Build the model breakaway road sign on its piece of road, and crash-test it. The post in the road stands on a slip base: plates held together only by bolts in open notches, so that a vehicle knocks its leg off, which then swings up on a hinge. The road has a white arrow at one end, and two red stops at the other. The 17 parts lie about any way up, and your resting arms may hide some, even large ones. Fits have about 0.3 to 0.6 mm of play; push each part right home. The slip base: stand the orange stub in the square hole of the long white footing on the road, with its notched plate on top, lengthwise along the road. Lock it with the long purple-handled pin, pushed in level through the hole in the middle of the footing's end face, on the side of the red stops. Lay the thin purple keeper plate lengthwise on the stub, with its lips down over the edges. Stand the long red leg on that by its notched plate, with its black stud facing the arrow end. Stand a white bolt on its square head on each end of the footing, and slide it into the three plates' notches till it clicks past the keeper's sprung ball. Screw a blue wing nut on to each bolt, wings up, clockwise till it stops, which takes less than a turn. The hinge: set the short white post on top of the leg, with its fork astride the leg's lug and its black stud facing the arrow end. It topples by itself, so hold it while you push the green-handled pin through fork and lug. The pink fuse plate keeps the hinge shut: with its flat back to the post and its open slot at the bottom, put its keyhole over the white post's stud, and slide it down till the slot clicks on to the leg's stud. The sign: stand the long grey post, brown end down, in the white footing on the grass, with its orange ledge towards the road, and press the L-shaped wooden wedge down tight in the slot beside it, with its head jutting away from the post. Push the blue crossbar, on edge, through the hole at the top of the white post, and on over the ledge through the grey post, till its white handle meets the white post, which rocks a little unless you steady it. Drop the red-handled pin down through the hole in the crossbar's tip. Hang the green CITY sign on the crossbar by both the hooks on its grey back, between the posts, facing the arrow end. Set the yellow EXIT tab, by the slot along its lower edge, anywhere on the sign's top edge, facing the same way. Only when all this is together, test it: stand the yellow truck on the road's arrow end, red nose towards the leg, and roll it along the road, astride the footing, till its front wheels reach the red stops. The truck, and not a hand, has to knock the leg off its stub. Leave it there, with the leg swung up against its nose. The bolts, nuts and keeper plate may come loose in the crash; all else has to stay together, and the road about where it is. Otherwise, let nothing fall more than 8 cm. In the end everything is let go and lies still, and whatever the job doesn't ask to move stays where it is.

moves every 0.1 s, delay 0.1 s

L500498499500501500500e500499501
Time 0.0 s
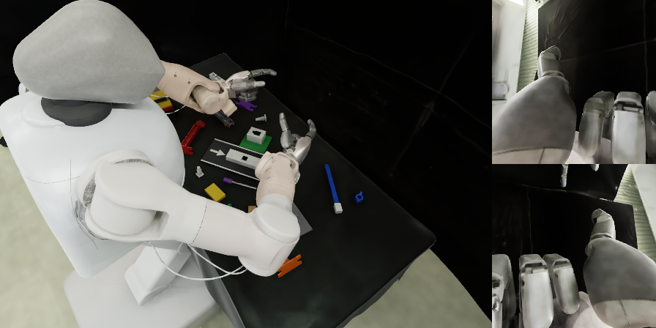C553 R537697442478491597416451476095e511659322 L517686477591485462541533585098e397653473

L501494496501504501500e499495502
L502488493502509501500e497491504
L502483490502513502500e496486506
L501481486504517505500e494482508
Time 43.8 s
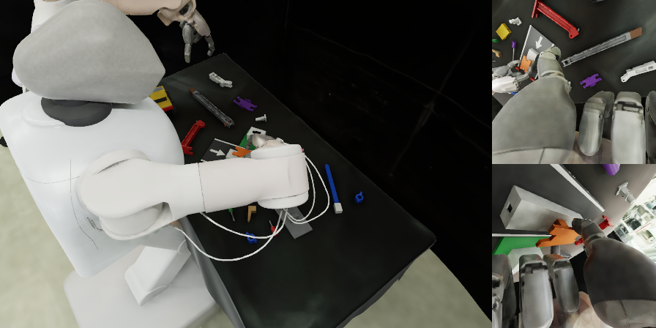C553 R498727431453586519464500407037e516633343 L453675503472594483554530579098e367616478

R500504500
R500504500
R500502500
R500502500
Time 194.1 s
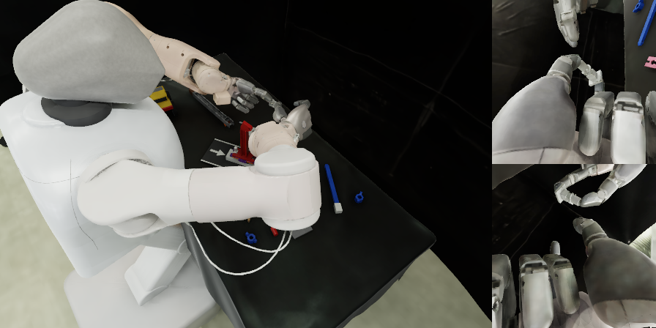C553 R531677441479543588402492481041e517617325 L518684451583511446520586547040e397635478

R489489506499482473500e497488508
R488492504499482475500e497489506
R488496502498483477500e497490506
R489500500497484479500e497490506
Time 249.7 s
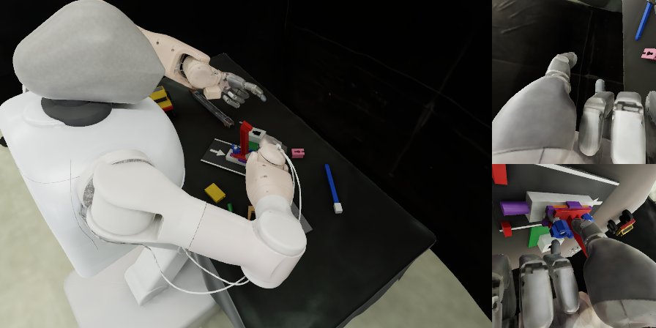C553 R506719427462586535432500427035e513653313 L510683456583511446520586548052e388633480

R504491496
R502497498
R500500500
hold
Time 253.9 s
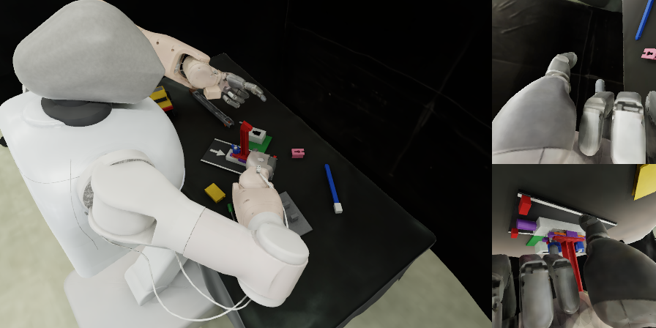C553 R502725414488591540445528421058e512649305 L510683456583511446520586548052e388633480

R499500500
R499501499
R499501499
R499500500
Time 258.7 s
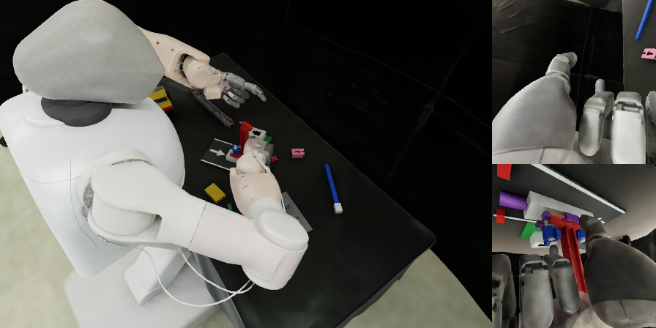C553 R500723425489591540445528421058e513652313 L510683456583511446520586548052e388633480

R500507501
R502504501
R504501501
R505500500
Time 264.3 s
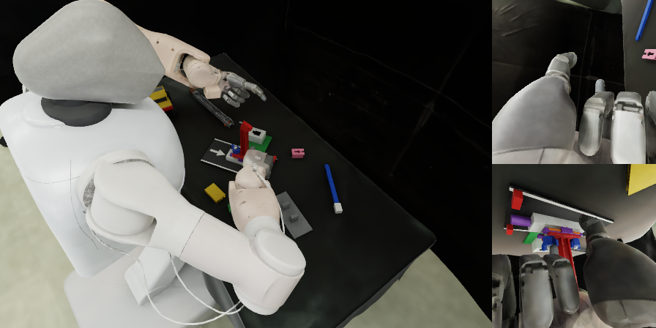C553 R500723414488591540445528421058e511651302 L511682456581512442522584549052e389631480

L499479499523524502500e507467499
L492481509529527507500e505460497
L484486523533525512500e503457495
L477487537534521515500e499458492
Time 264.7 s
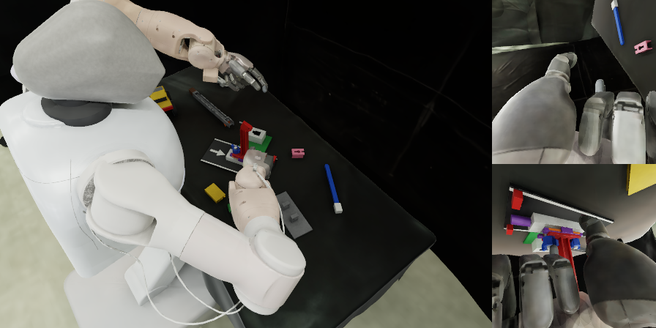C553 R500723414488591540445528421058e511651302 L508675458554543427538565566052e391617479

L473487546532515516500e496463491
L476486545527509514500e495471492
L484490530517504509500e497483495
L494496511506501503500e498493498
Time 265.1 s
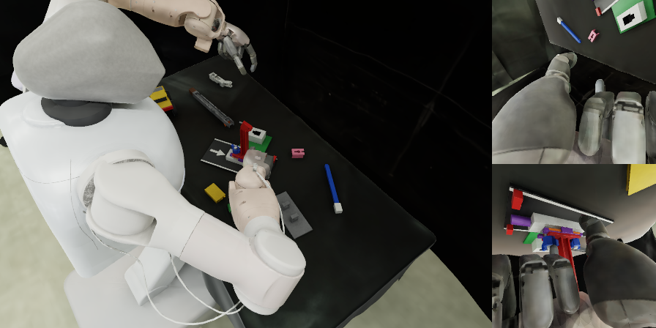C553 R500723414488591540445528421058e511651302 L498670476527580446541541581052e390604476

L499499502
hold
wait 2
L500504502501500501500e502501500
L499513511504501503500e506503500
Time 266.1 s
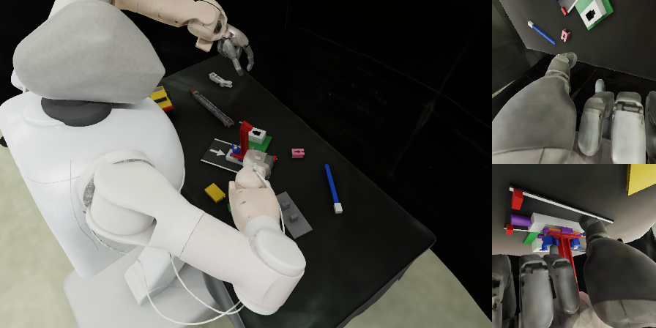C553 R500723414488591540445528421058e511651302 L495682489517590461539530587052e395606476

L482555550520506515500e525520499
L478555551520508517500e527523497
L475552550521509519500e527526496
L474547548522511520500e525528494
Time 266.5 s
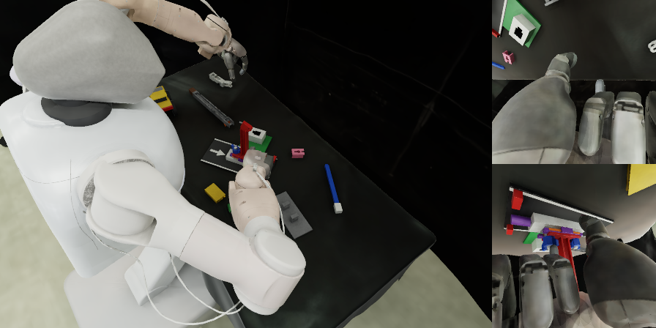C553 R500723414488591540445528421058e511651302 L487704512492599490543513589052e406614475

L475542544521512520500e524530493
L477534539520513520500e521530492
L480527534518513519500e519529491
L484521529516512518500e516527490
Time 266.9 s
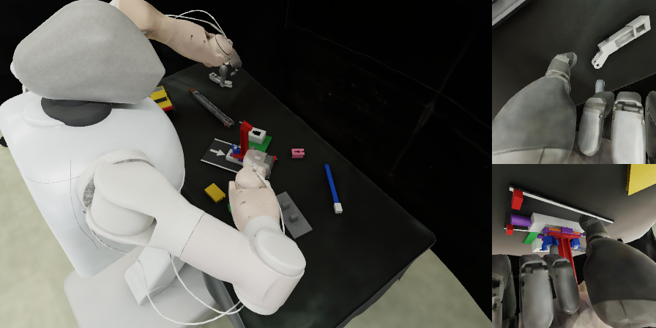C553 R500723414488591540445528421058e511651302 L476720531464590525557500582052e415627472

L489515522514511516500e513524490
L493511516512509513500e510520491
L495507511509507509500e507514493
L497504506504504505500e503508496
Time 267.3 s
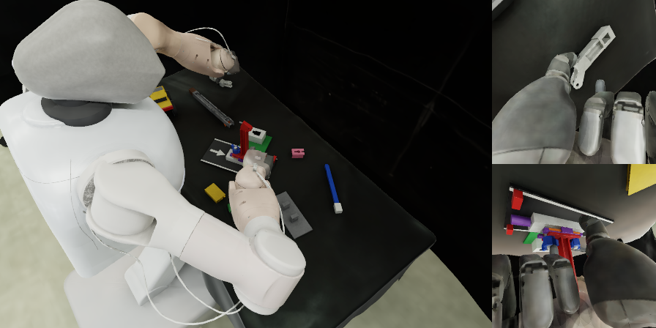C553 R500723414488591540445528421058e511651302 L472726540452573548569498573052e420636468

L500501502e501503499
hold
hold
hold
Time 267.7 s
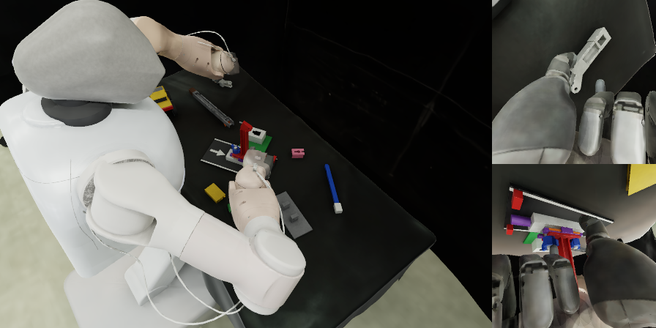C553 R500723414488591540445528421058e511651302 L471727541451571550570499571052e421638467

hold
L497504503500500500483
L494508507500500500483
L492509508500500500494
L494507505
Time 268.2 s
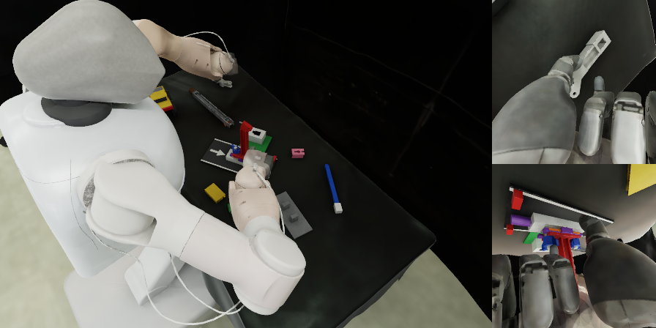C553 R500723414488591540445528421058e511651302 L469729543451571550570499571035e421640467

L494508505
L494508507
L495507505
L496507504
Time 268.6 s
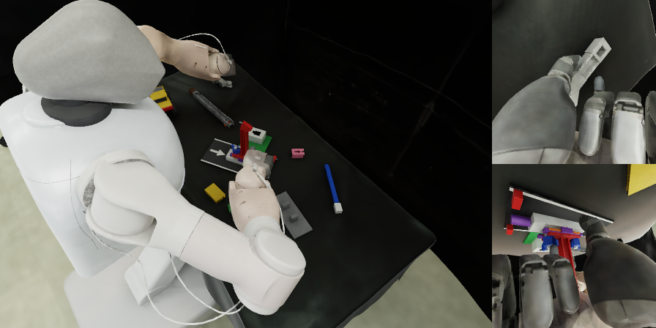C553 R500723414488591540445528421058e511651302 L467732546450571550570499571035e420644466

L495507505
L497505503
L498503502
L498504503
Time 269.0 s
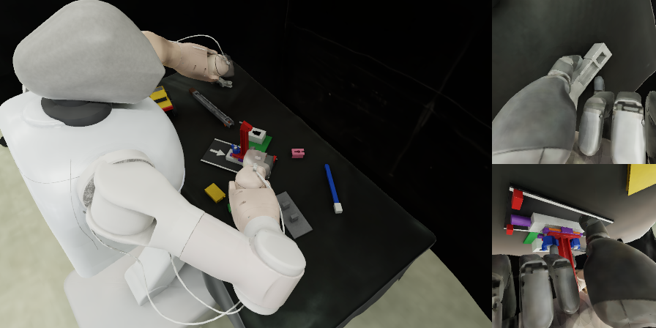C553 R500723414488591540445528421058e511651302 L465734547450571550570499571035e420647465

L498505502500501500493
L500505500500501500493
L500503500500500500485
L500503500500500500489
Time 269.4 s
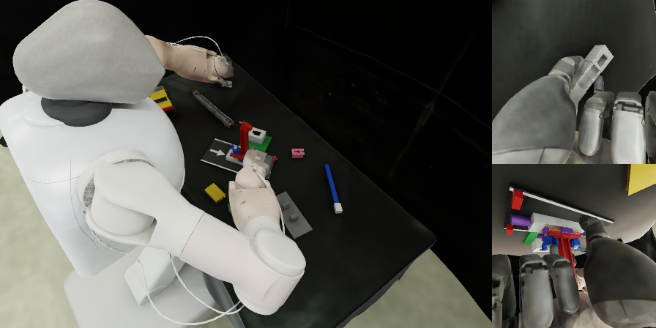C553 R500723414488591540445528421058e511651302 L465736548451571551571499571026e420650464

L500501500500500500487
L500501499500500500491
L500499499500500500491
L500497500500500500491
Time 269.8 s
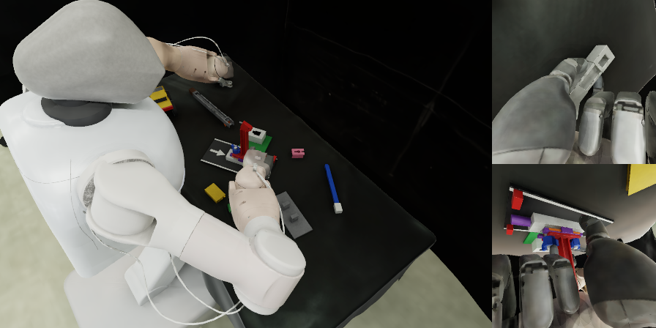C553 R500723414488591540445528421058e511651302 L465736548451571551571498571019e420650464

L500491501
L500486501
L500485501
L500489501
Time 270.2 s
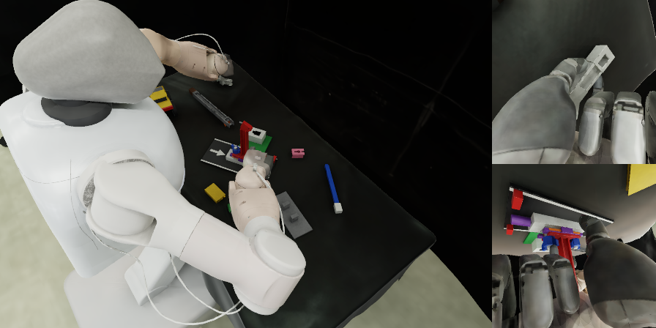C553 R500723414488591540445528421058e511651302 L465733548451571551571499571019e420645466

L500495502
L499498501
L499500500
L500499502
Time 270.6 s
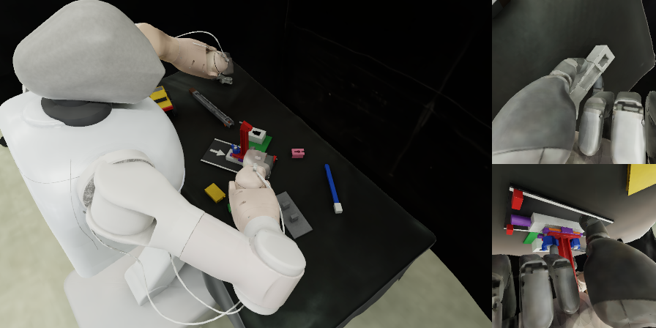C553 R500723414488591540445528421058e511651302 L465731548451571551571499571019e419642468

hold
hold
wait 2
L498499500499499499490e498497502
L494497498497497497490e492488508
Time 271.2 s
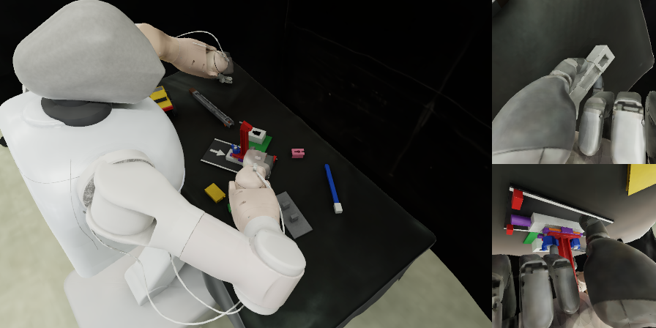C553 R500723414488591540445528421058e511651302 L465731548451571550571499571019e418642468

L490492494494495494490e483479514
L491486489491494491490e475471518
L495480483489493488490e469468518
L501474477489494486490e465468516
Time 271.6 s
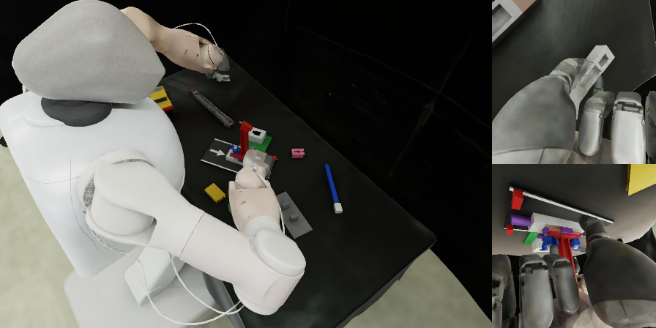C553 R500723414488591540445528421058e511651302 L462727543455581539565500576019e411633473

L508468475490496485490e464471513
L512466473491498485490e466476509
L511470478494499488490e472482505
L507480487497499493490e483490503
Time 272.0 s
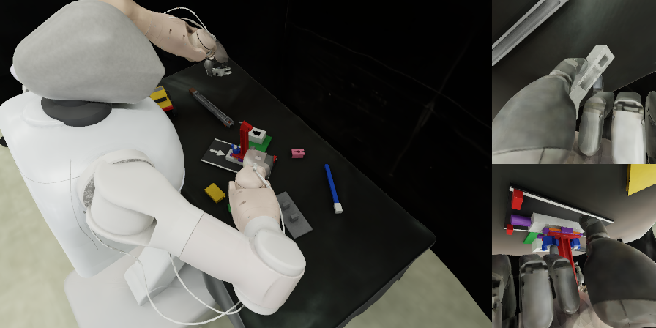C553 R500723414488591540445528421058e511651302 L465714532472593525562498579019e397622478

L503492495499499497490e494496501
hold
hold
hold
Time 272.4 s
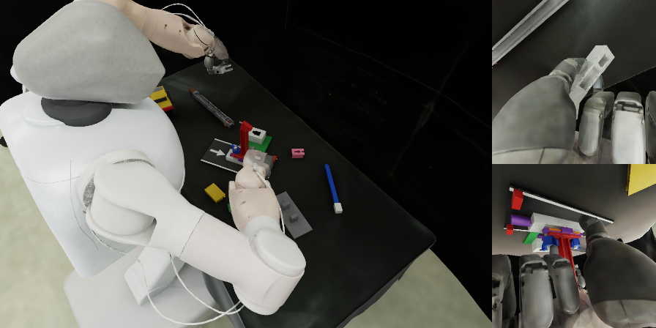C553 R500723414488591540445528421058e511651302 L466711530476594523561496579019e393620479

hold
L503502498499500498490e500502500
L509508492496499494490e499507501
L516515484493498488490e498513501
L522519479490496483490e496519502
L524521477488493479490e494524501
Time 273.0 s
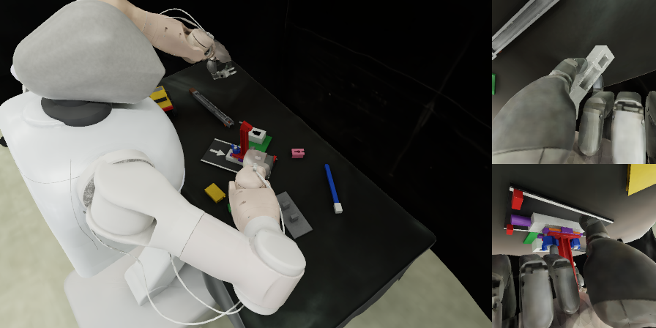C553 R500723414488591540445528421058e511651302 L472715525489598515558494581019e393624479

L524520479487490476490e492527501
L521516483487486475490e490529500
L515512490488483474490e487529498
L506511499489480475490e485528497
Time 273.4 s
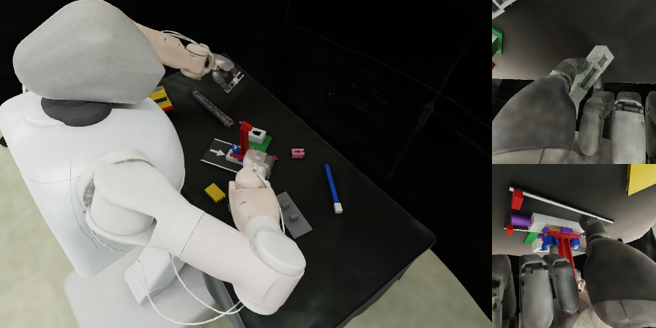C553 R500723414488591540445528421058e511651302 L482721517525597498540491591019e389635479

L497508508490477477490e484526496
L489507514492476479490e483524495
L482506519494477482490e483521495
L478506520496479486490e485517495
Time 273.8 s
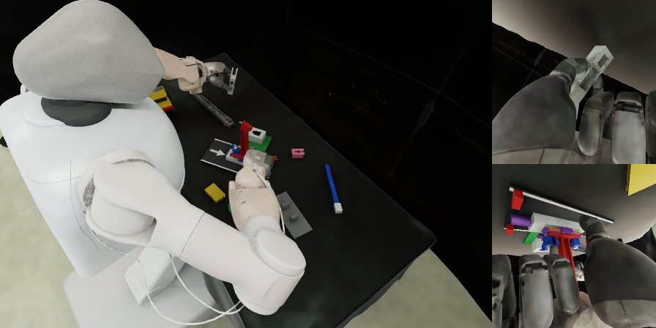C553 R500723414488591540445528421058e511651302 L481724521558582501504496600019e382646478

L477505518497481489490e487514495
L480504514498485492490e490510496
L487503509499492496490e494505498
L495501503499497499490e498502499
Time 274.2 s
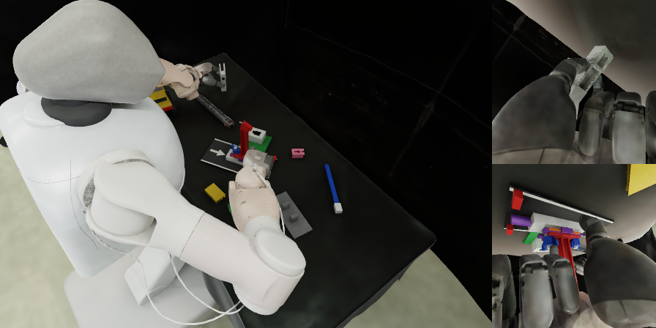C553 R500723414488591540445528421058e511651302 L472726528568572514479501598019e378651476

hold
hold
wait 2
L500502500
L500503500
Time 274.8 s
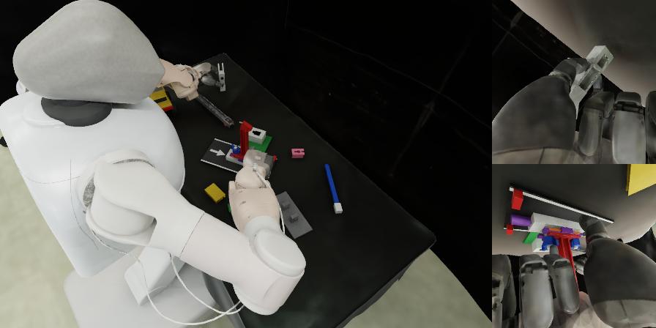C553 R500723414488591540445528421058e511651302 L472726529568572514478502597019e377651476

L500504500
L500504500
L500503500
L500502500
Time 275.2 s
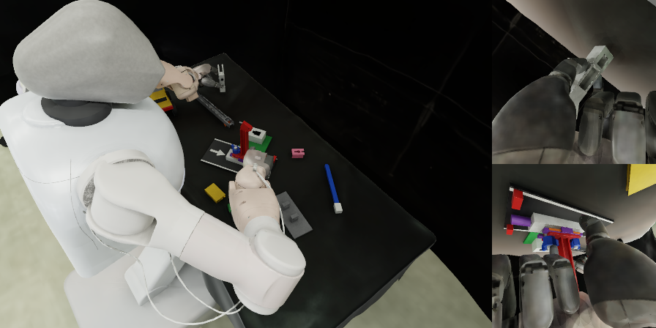C553 R500723414488591540445528421058e511651302 L471727529568572514478501597019e377652475

L500503500
L500504499
L500502499
L501502500
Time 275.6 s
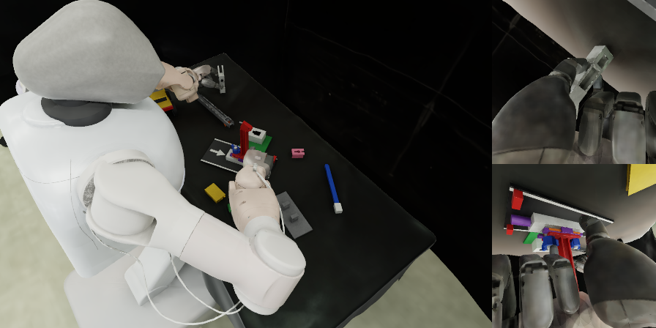C553 R500723414488591540445528421058e511651302 L471729529568572514478502597019e378653475

L501503500
L500503499
L500502500
hold
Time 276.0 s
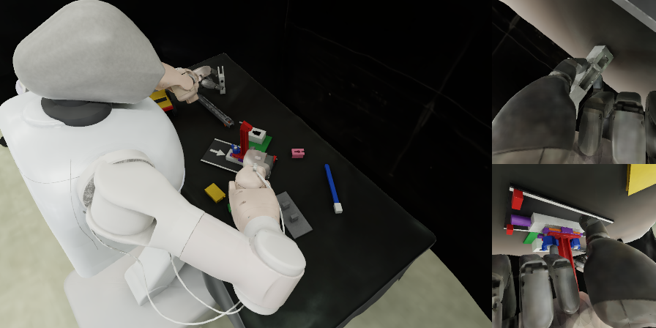C553 R500723414488591540445528421058e511651302 L471730529568572514478501597019e378654475

hold
hold
hold
L500501500500500500518
L500501500500500500518
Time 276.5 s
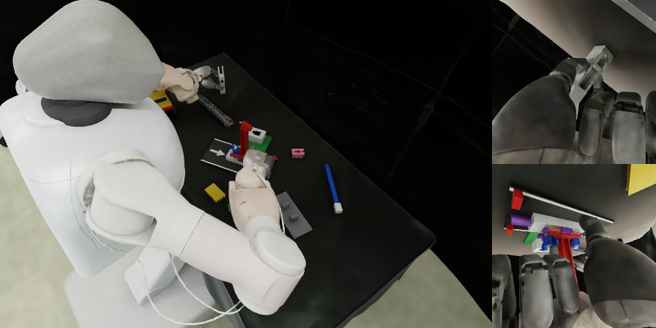C553 R500723414488591540445528421058e511651302 L471730529568572514478502597019e378654475

L500500500500500500512
hold
hold
hold
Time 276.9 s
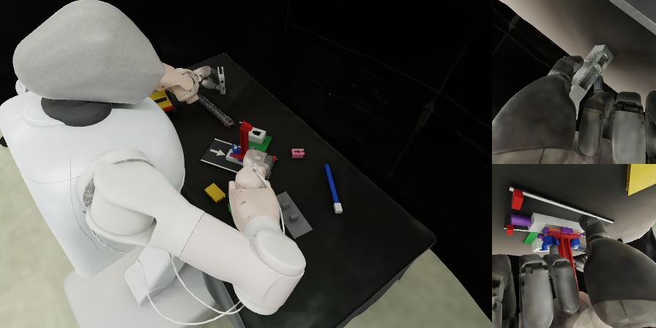C553 R500723414488591540445528421058e511651302 L471730529568572514478502597031e378654475

hold
L498500499
L496499499
L494498499
L493498499
L492499499
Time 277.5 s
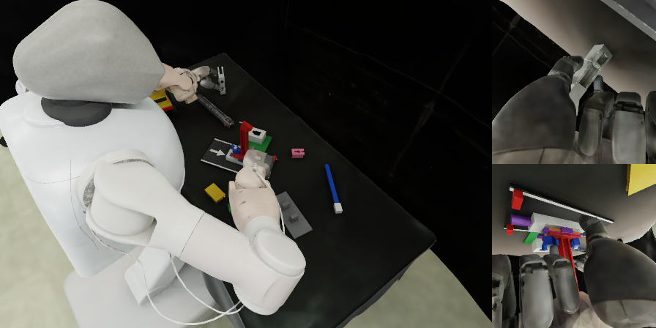C553 R500723414488591540445528421058e511651302 L470729528568572514478502597031e377653475

L495499500
L496499500
L495499499
L494499499
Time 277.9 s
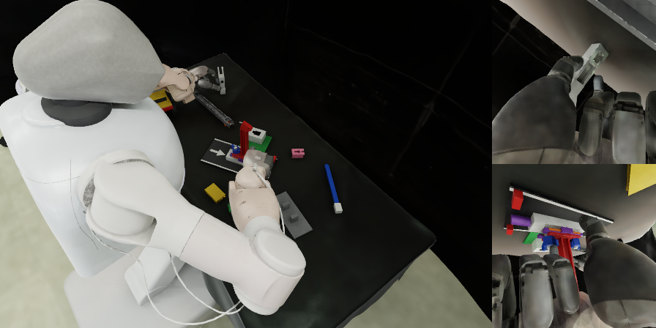C553 R500723414488591540445528421058e511651302 L468729528568572514477502597031e375652475

L495498499
L496498499
L496499499
L496499500
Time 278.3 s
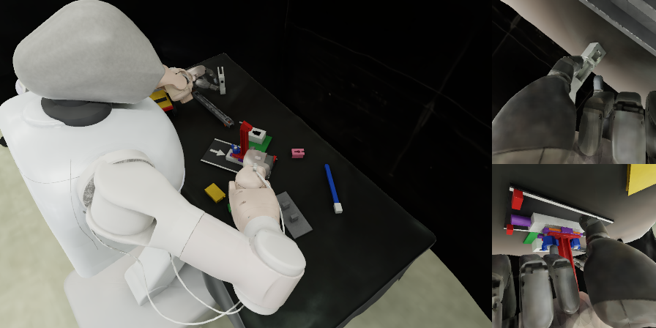C553 R500723414488591540445528421058e511651302 L466728527568572514478502597031e373651475

L496499500
L497499499
L497500499
L496500500
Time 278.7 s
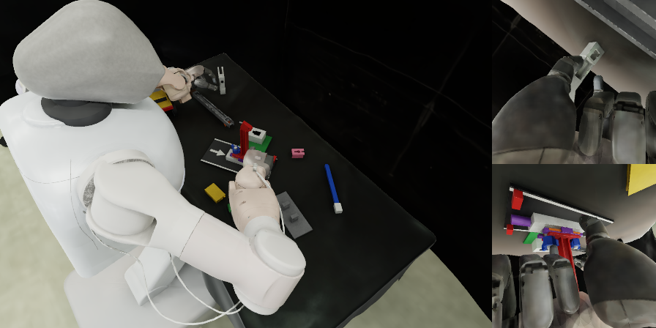C553 R500723414488591540445528421058e511651302 L464728527568572514478502597031e372650475

L496499500
L496499499
L496499499
L496499499
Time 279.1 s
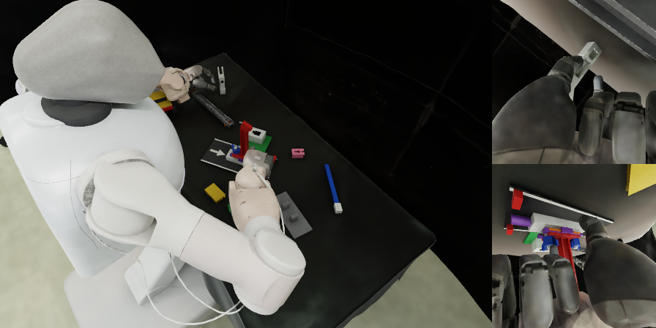C553 R500723414488591540445528421058e511651302 L463728527568572514477502597031e370650475

L498499500
hold
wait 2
L502496494499501499500e497497500
L507483478494505495500e488491501
